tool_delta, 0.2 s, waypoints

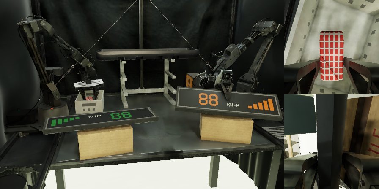R 342 308 920, -14 55 -82, 2 83 56, 30. L -287 410 1241, -6 95 30, 91 -6 41, 38. Camera 459, 0 29 96, 100 0 0

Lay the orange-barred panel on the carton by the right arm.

R498509504499498507470 L495492504502499501462
